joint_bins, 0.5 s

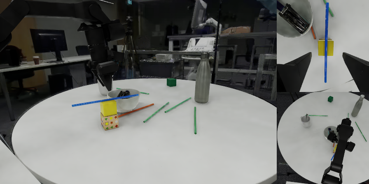R joints -12 127 129 -83 2 13, 444 -98 163, 13 -6 -99, -43 -90 0, 69. Camera 52 -571 313, 74 61 -28, 63 -78 -3

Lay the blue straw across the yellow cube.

128 129 132 125 128 128 206
